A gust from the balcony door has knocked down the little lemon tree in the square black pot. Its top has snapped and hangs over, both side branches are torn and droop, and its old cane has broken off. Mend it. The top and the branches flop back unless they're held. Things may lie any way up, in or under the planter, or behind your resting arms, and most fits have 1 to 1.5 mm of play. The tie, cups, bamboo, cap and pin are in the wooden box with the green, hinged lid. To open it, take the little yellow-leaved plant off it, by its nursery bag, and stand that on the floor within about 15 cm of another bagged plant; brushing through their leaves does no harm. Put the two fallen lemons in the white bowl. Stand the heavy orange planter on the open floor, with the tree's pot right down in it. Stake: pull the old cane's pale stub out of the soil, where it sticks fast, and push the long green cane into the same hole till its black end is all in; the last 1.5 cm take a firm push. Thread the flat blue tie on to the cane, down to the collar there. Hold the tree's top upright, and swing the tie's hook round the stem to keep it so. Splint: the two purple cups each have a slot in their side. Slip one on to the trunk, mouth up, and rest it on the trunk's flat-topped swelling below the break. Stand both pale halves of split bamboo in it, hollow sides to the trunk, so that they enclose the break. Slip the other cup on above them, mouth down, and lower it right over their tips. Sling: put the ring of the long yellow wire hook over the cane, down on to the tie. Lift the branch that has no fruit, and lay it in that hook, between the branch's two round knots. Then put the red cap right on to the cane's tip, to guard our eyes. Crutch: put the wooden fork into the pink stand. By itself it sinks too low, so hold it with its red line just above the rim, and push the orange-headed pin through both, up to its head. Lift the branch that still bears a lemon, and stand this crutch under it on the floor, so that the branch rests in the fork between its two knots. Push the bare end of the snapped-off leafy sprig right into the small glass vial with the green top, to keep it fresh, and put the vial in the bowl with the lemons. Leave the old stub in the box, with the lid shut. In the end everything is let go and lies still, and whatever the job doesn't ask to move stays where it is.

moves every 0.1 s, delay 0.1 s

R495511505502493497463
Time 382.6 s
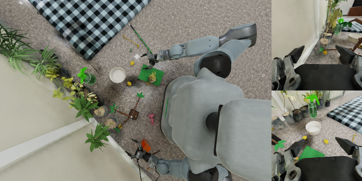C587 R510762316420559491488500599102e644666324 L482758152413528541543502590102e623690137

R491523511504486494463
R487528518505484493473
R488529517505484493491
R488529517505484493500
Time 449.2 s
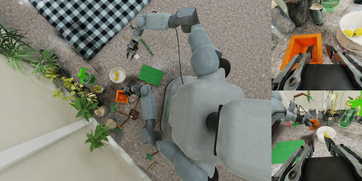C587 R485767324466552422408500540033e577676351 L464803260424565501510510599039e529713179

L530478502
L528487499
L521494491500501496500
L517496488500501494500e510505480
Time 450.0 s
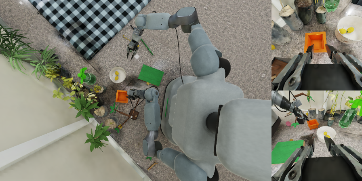C587 R485767324466552422408500540033e577676351 L479785250435576502513508599039e530713160

L519464466502500485500
L520464465502499487500e521499465
L523466466501497489500e628534506
L519484479501497493500
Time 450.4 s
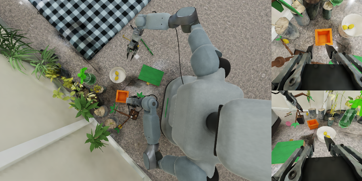C587 R485767324466552422408500540033e577676351 L483768237449586504515504599039e535711146

L522506480500495492500e572515513
L512511487500497495500
L507506499
L507506500
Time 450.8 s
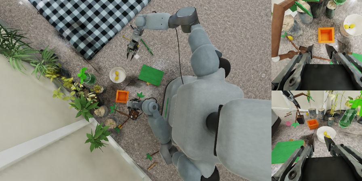C587 R485767324466552422408500540033e577676351 L486766232453588503511503599039e560718151

L508507500
L508507500
L505505499
L505505499
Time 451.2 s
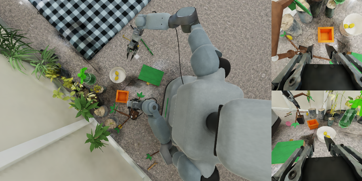C587 R485767324466552422408500540033e577676351 L487766232454589503511502599039e561718150

L505505499
L504503500
L503502500
hold
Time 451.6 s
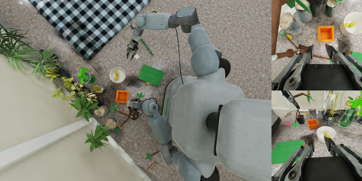C587 R485767324466552422408500540033e577676351 L488767232455589503511502599039e561718150

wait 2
L504499497500505500500
L506496493501509500500
L505495492501509500500e477487466
L502495496501505501500e472489475
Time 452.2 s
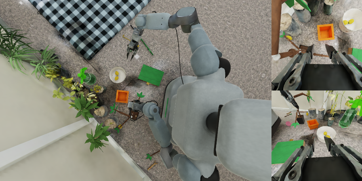C587 R485767324466552422408500540033e577676351 L490767230456589507519502598039e560716144

L497494497500505502500
L502495499501507501500
L502495496501507501500e478485476
L502494495501506501500e472482475
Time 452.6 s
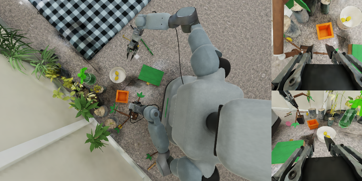C587 R485767324466552422408500540033e577676351 L491766228456589512528501596039e553712135

L499493496501506501500
L500496500501503500500
L499498500e493497498
L499498501e494498499
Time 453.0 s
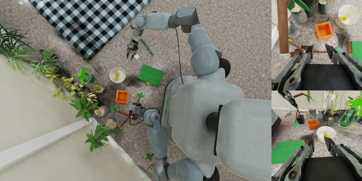C587 R485767324466552422408500540033e577676351 L492765227457589515533500594039e546708128

L498498500
hold
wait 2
Le486494497
Le473488494
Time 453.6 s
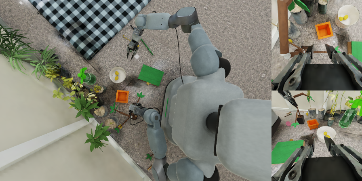C587 R485767324466552422408500540033e577676351 L492765227457589515533500594039e544706128

L498499499e467484494
L498499500e467483495
L498499500e468483497
L498499499e468482498
